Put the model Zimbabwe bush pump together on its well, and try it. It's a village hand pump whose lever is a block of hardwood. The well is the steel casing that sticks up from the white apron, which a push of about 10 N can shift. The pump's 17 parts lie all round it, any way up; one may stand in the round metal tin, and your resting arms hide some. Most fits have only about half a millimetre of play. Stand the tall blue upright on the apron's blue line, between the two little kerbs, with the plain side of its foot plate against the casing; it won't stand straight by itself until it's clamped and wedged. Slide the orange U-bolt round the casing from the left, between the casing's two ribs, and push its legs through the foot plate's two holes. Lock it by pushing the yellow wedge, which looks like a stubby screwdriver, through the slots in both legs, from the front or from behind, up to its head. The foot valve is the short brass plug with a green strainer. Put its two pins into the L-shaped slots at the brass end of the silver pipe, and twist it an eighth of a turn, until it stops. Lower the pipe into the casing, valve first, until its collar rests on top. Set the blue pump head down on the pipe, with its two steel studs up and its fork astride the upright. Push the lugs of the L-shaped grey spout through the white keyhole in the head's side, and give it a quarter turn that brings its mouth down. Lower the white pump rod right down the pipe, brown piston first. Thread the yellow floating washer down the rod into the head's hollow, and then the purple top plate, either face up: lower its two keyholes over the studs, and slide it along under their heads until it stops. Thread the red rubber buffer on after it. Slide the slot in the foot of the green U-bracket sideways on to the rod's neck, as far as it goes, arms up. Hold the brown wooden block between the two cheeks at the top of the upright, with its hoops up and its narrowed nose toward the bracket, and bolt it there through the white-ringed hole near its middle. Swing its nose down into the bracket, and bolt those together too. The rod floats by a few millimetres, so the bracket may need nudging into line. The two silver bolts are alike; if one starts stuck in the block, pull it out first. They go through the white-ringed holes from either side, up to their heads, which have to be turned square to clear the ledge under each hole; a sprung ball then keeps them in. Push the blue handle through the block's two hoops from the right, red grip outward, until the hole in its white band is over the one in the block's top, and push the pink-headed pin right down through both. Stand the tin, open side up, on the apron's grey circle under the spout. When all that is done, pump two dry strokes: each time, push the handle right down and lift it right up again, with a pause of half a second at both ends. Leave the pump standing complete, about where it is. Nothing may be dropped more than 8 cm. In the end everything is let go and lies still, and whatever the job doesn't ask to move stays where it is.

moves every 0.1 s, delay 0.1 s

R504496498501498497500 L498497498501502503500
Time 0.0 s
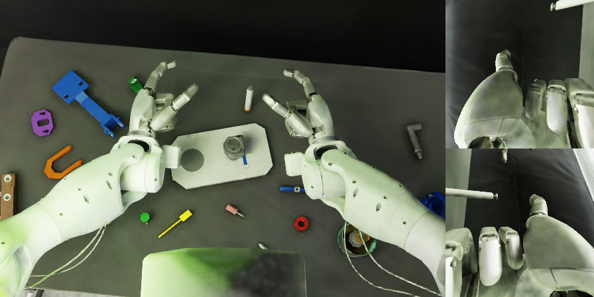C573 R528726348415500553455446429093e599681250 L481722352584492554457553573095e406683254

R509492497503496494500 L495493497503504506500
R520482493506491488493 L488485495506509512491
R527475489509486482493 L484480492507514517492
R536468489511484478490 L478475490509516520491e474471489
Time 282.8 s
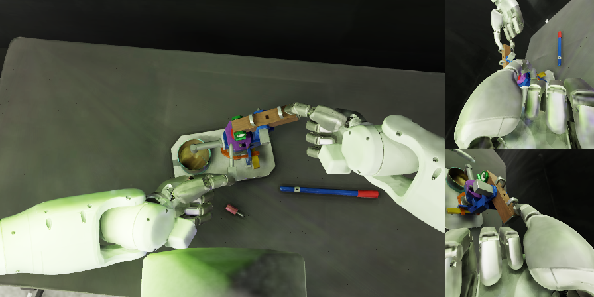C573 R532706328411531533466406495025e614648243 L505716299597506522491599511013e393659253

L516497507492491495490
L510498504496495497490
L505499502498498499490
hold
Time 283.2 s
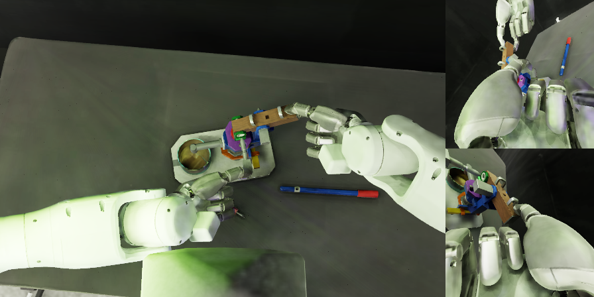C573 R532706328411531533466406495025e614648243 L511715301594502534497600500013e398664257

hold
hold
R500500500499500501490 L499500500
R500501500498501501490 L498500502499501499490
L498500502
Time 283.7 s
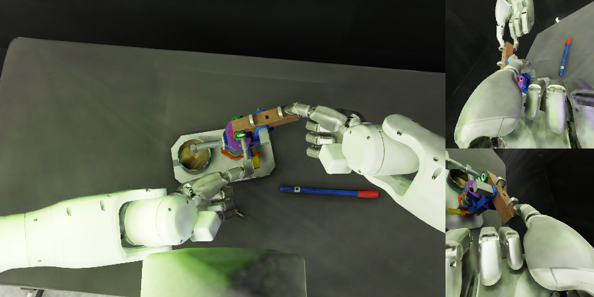C573 R532706328411531533466406496025e614648243 L511715301594502533498600499013e398664257

L499499502
Re498492502 L499499502
Re498490502 L499499503500501500490
L499499503
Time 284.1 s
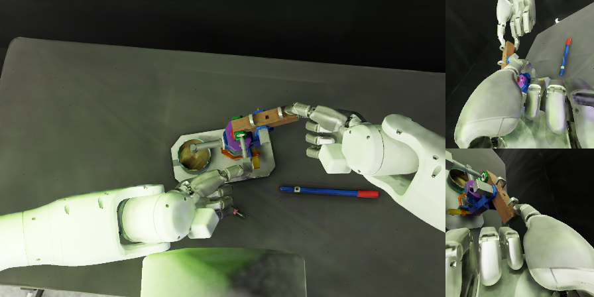C573 R532706328411531533466406497025e614647244 L511715302595502532498600499013e398663257

L499500503
L499500503
L500499503
L500499502
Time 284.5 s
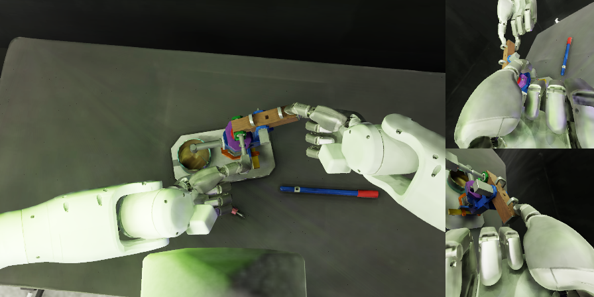C573 R532706328411531533466406497025e614646244 L510715304595502532498600499013e398663257

Re498490502 L500500502
Re497489503 L499500503
L499500503
L499500503
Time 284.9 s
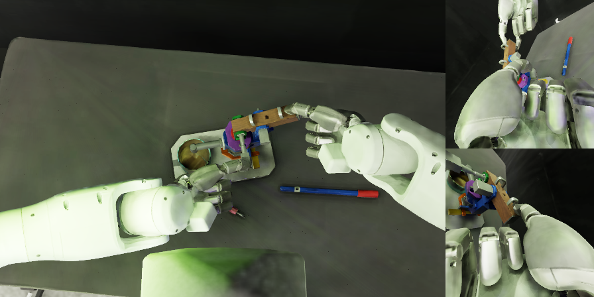C573 R532706328411531533467406497025e613644244 L510715305595502532498600499013e398663257

hold
L500500502
L500500503
Re498491502 L500500503
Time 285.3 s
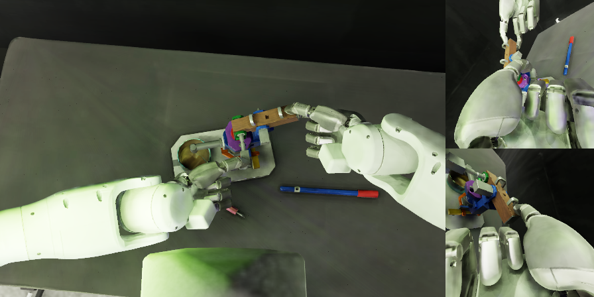C573 R532706328411531533466406497025e613644245 L510715306595502532498600499013e398662257

Re497491502 L499500502
L499500502
L499500503
L499500503
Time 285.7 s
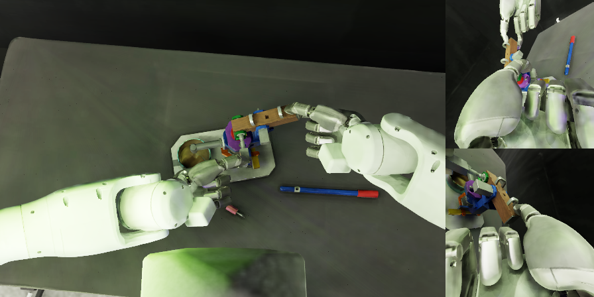C573 R532706328411531533466406497025e613642245 L510715307595502532498600499013e399662257

L500500502
L500500502
L500500503
Re498492502 L499500503
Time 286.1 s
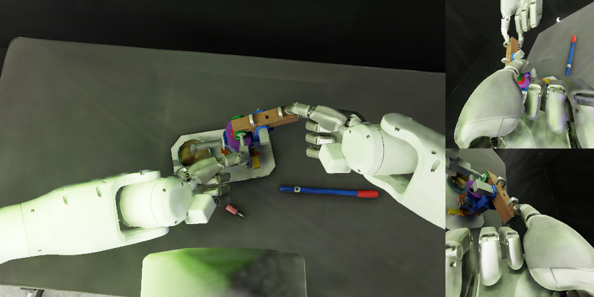C573 R532706328411531533467406497025e612641245 L510715308595502532498600499013e399662258

Re497491502 L499500503
L499500503
L499500503
L499500503
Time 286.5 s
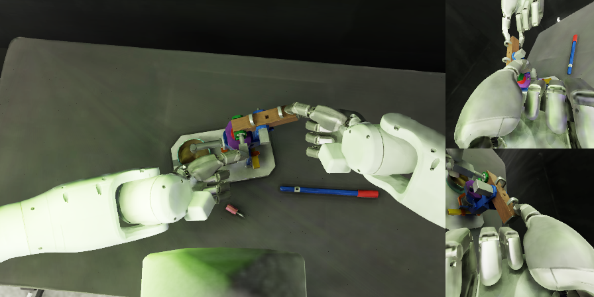C573 R532706328411531533466406497025e612640246 L509715309595502532498600499013e399662258

L500500503
L500500503
L499500502
L499500502
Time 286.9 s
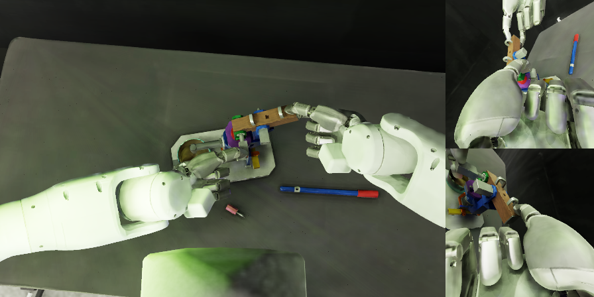C573 R532706328411531533466406497025e612639246 L509715310595502532498600499013e399662258

L499500503
Re498493502 L499500504
Re497493502 L499500504
R500500500 L500500500
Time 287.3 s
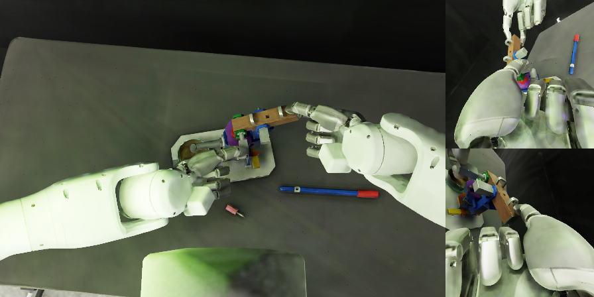C573 R533706328411531534467406497025e611638246 L510715311595502531498600498013e400662258

hold
hold
hold
hold
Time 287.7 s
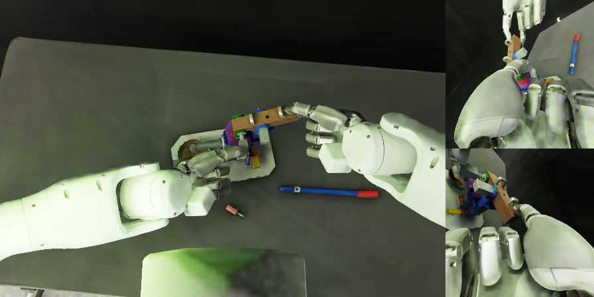C573 R532706328411531533466406497025e611638246 L510715311595502532498600499013e400662259

hold
hold
hold
L499500501500501500490
L499499500500502500490
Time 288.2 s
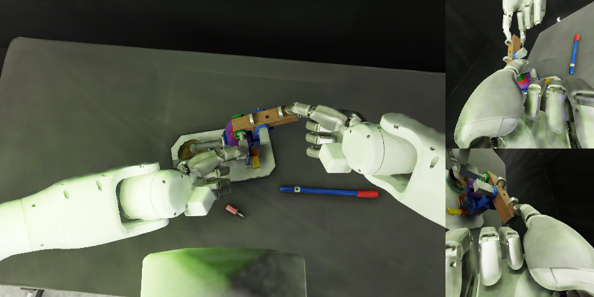C573 R533706328411531533467406497025e611638246 L509715311595502531498600499013e400662259

L499499501500502500490
L499500502
L499500502
L500499502
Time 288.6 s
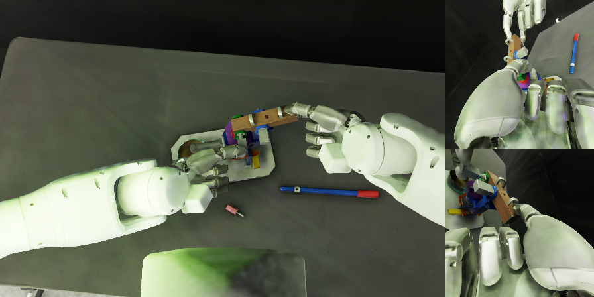C573 R532706328411531533467406497025e611638246 L509715312595502530498600499013e399661259

L500500503
L500500503
L499500503
L499500504
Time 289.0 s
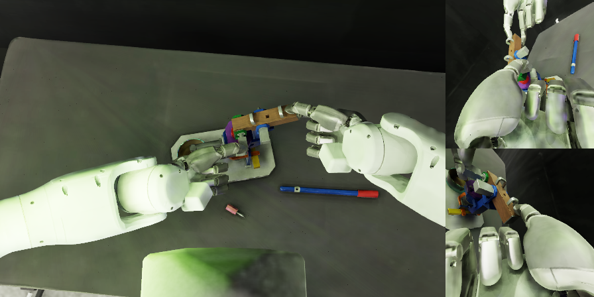C573 R533706328411531534467406497025e611638246 L509715313596502530498600498013e400661259

L500500500
L500500500
hold
hold
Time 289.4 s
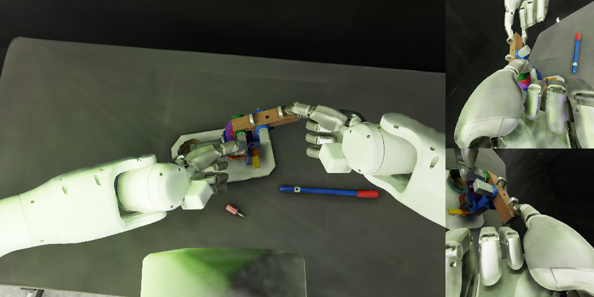C573 R533706328411531533467406497025e611638246 L509715314595502530498600499013e400661259

hold
hold
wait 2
L500500501
hold
